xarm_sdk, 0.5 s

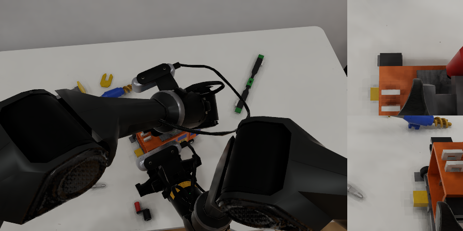R 300 31 72, 80 34 -49, 39 -92 0, 24. L 374 2 124, 47 20 -86, 39 -92 0, 57. Camera 19 24 718, 51 -6 -86, -11 -99 0
right.set_servo_cartesian([299.6, 30.9, 71.7, 179.8, -60.5, 22.8])
right.set_gripper_position(204)
left.set_servo_cartesian([374.1, 1.7, 124.1, -179.9, -30.7, 22.7])
left.set_gripper_position(485)

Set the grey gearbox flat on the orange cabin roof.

right.set_servo_cartesian([299.7, 30.7, 71.7, 179.9, -60.4, 22.8])
right.set_gripper_position(312)
left.set_servo_cartesian([373.4, 1.4, 123.4, -179.7, -30.7, 23.0])
left.set_gripper_position(592)
